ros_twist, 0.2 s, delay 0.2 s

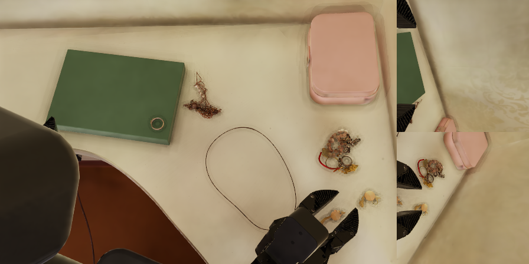R 299 -246 58, 79 -38 -48, -43 -90 0, 32. L 257 225 190, 94 -15 -30, -15 -99 2, 105. Camera 68 -185 870, 31 22 -93, 38 -92 -9

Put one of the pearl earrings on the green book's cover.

right_twist: {linear: {x: 0.001, y: 0.002, z: -0.027}, angular: {x: 0.01, y: 0.03, z: 0.22}}
right_gripper: {position: 0.033}
left_twist: {linear: {x: 0.000, y: 0.000, z: 0.000}, angular: {x: 0.00, y: 0.00, z: 0.00}}
left_gripper: {position: 0.105}
